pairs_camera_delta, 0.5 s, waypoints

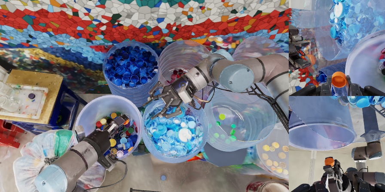R 19 55 665, -81 58 10, 52 79 -32, 49. L -81 91 690, 49 -42 76, -48 60 64, 29. Camera 1005, 0 -38 -92

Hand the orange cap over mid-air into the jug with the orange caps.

R: position x=-23 y=+5 z=+0 rotation rx=-0.5 ry=-0.3 rz=+0.1 grip=+1 | L: position x=+10 y=-2 z=-19 rotation rx=+2.9 ry=+4.6 rz=-0.5 grip=-29
